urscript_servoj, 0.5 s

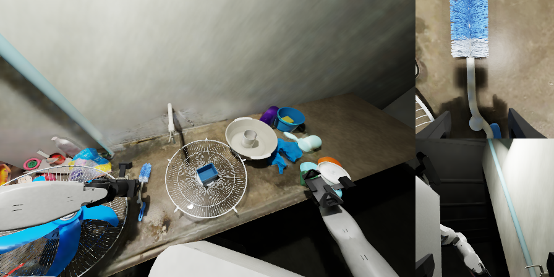R joints 5 -40 16 87 -92 -3 99, 415 -279 249, -3 58 81, 93 32 -19, 89. L joints 35 111 -89 -137 108 5 -35, 242 454 122, 38 10 -92, 25 -97 0, 45. Torso joints -128. Base. Head 15 52. Camera 143 73 730, 59 16 -79, 26 -97 0
servoj([0.0822, -0.6960, 0.2734, 1.5255, -1.6001, -0.0500, 1.7359]) # right
rq_move(3) # right
servoj([0.6181, 1.9301, -1.5563, -2.3996, 1.8834, 0.0817, -0.6049]) # left
rq_move(127) # left
set_torso([-0.128])
set_base([0.000, 0.000, 0.0000])
set_head([0.2589, 0.9128])

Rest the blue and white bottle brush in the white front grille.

rq_move(0) # right
servoj([0.6176, 1.9474, -1.5619, -2.3925, 1.9067, 0.0782, -0.5983]) # left
rq_move(125) # left
set_base([0.000, 0.000, -0.0005])
